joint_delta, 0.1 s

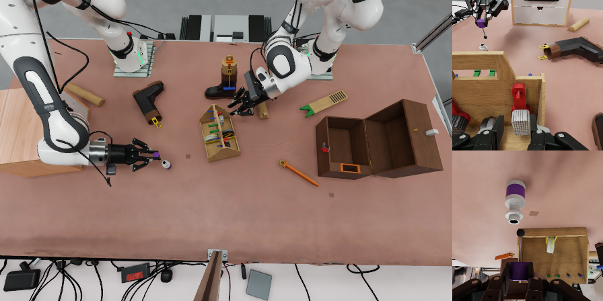R joints -8 35 15 -104 56 116 49, 594 -266 152, -15 83 -54, -99 -17 1, 25. L joints -47 12 0 -135 -126 152 147, 374 50 153, 19 -79 -58, -97 -24 0, 36. Camera 836 32 936, -32 -1 -95, -2 100 0

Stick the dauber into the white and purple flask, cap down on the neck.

R486542512530529481473475 L500500500500500500500499
